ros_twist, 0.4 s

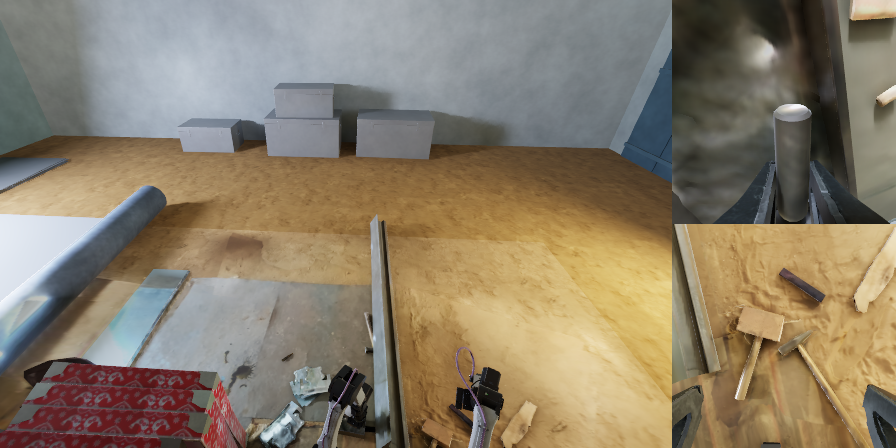R 277 -270 431, 46 0 -89, 0 -100 0, 90. L 296 157 28, 18 -1 -98, 97 -13 18, 17. Camera -512 7 1625, 81 26 -53, 30 -95 0

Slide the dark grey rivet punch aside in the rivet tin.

right_twist: {linear: {x: 0.000, y: 0.000, z: 0.000}, angular: {x: 0.00, y: 0.00, z: 0.00}}
right_gripper: {position: 0.090}
left_twist: {linear: {x: 0.001, y: -0.001, z: 0.000}, angular: {x: 0.00, y: 0.00, z: 0.00}}
left_gripper: {position: 0.003}
